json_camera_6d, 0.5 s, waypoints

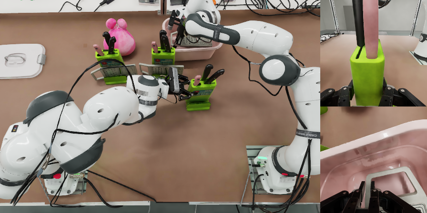R 93 -371 1145, -29 38 88, 22 -86 45, 13. L 175 -90 978, 94 3 34, 8 95 -30, 49. Camera 1035, -1 -32 -95
{"right": {"position": [0.093, -0.371, 1.145], "rotation": [-0.932, -0.325, -0.164, 0.223, -0.865, 0.450], "gripper": 0.013}, "left": {"position": [0.175, -0.090, 0.978], "rotation": [0.333, -0.314, -0.889, 0.084, 0.949, -0.304], "gripper": 0.049}}

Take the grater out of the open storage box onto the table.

{"right": {"position": [0.111, -0.406, 0.974], "rotation": [-0.945, -0.320, -0.065, 0.276, -0.888, 0.368], "gripper": 0.000}, "left": {"position": [0.176, -0.088, 0.978], "rotation": [0.332, -0.325, -0.886, 0.082, 0.945, -0.316], "gripper": 0.009}}
